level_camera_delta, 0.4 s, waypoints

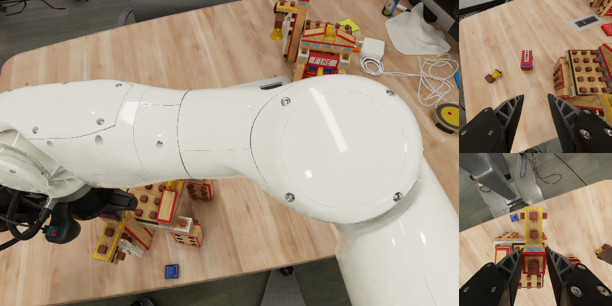R -218 510 179, 0 100 -1, -98 0 19, 31. L -361 520 206, 10 86 50, 98 0 -18, 42. Camera 744, 0 86 51, 100 0 0

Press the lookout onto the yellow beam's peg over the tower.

R501503500500500499469 L500500500500500500501
